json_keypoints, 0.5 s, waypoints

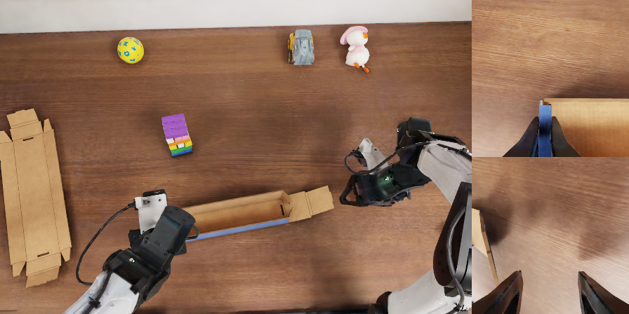R 262 -234 38, -6 46 -89, 11 -88 -46, 45. L 218 180 47, 58 10 -81, 15 -99 -1, 8. Camera 33 30 896, 37 -1 -93, -3 -100 0
{"right": {"points": [268.9, -288.8, 143.9, 258.6, -204.9, 52.7, 265.8, -262.2, 22.5]}, "left": {"points": [148.9, 169.0, 144.5, 220.1, 166.5, 46.9, 215.8, 194.5, 47.2]}}

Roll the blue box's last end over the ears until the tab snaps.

{"right": {"points": [267.4, -270.9, 139.2, 255.9, -182.3, 52.6, 263.3, -238.6, 19.1]}, "left": {"points": [148.8, 169.0, 144.5, 219.3, 170.7, 46.9, 216.3, 190.4, 47.1]}}
